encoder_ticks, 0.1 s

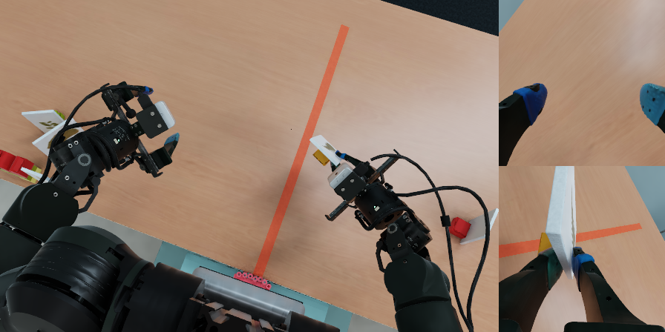R joints 11 31 -34 73 -12 20 17, 332 -74 133, 61 68 -41, 77 -41 48, 5. L joints 28 -44 -12 109 -10 -26 21, 282 245 194, 75 -21 -62, -56 -70 -44, 79. Camera 48 -2 915, 26 9 -96, 34 -94 0
2174,2404,1661,2881,1912,2281,2237,5,2368,1549,1908,3292,1929,1753,2286,79

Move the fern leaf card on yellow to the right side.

2137,2415,1715,2867,1982,2277,2227,0,2365,1521,1863,3249,1814,1756,2363,79
